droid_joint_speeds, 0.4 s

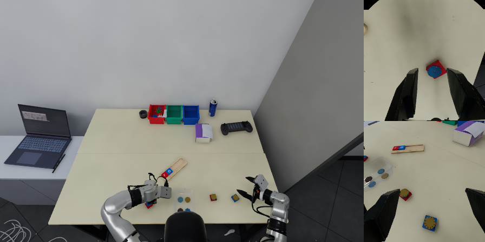R joints -11 -63 -23 17 32 27 78, 289 -289 157, 60 68 -41, 71 -69 -11, 84. L joints -98 61 -96 -20 -39 58 -45, 266 144 70, 5 -1 -100, -100 4 -5, 37. Camera -48 17 1029, 65 -2 -76, -3 -100 0

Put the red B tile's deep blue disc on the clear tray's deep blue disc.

[0.00, 0.00, 0.00, 0.00, 0.00, 0.00, 0.00, 0.00, 0.14, 0.21, -0.14, 0.05, 0.19, -0.31, 0.01, 0.57]
